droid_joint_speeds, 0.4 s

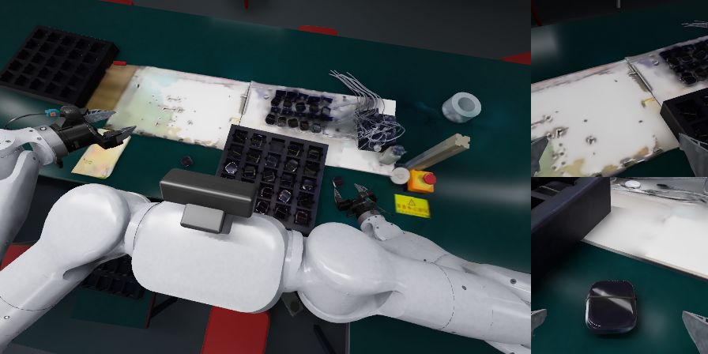R joints -41 3 -32 -103 63 -35 -4, 273 -352 55, 75 33 -57, 41 -91 1, 82. L joints -3 55 6 -128 -64 24 -44, 258 390 333, 76 -34 -55, -40 -92 1, 83. Camera 27 -74 864, 27 5 -96, 20 -98 0

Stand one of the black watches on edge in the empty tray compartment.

[-0.01, -0.01, -0.01, 0.01, 0.02, -0.01, 0.00, 0.01, 0.00, 0.00, 0.00, 0.00, 0.00, 0.00, 0.00, 0.00]
